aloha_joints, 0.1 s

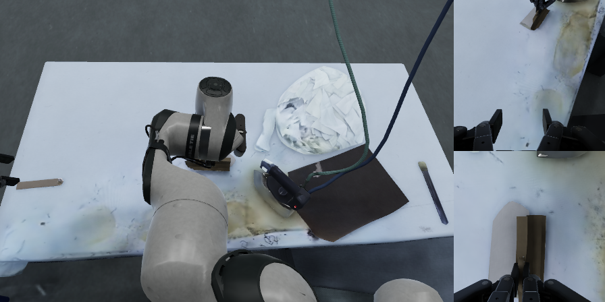R joints -90 -61 113 -111 69 120 83, 521 2 52, 1 2 -100, -100 5 -1, 9. L joints -22 -41 51 -147 4 120 84, 378 424 302, 19 -43 -88, -91 -42 1, 55. Camera 116 24 877, 46 -8 -89, -6 -100 7
[-0.393, -0.714, 0.898, -2.567, 0.062, 2.100, 1.467, 0.61, -1.574, -1.064, 1.980, -1.935, 1.210, 2.098, 1.445, 0.10]

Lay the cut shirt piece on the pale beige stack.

[-0.393, -0.714, 0.898, -2.567, 0.062, 2.100, 1.467, 0.61, -1.720, -1.155, 2.029, -1.787, 1.213, 2.073, 1.459, 0.00]
